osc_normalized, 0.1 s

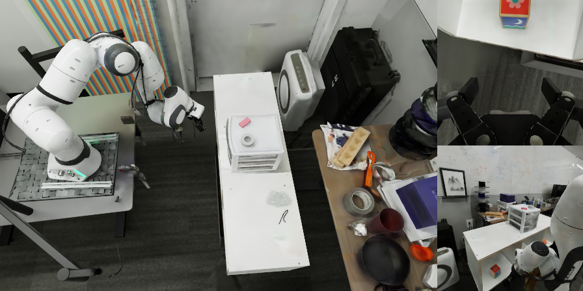R 515 281 110, 36 8 -93, 21 -98 0, 84. Camera 559 -516 1403, 2 45 -89, 100 -6 -1

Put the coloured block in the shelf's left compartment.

done
